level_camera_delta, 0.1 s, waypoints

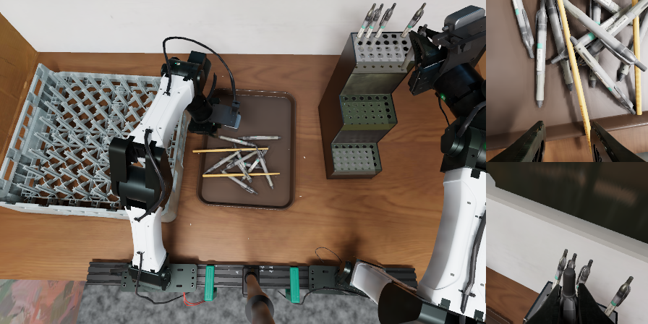R 301 422 382, -31 12 94, 91 -24 33, 10. L -83 780 372, 29 95 -11, -22 -5 -97, 29. Camera 906, -1 94 34, 100 1 0

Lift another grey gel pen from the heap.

R532501581488498524490 L507494500502503496501
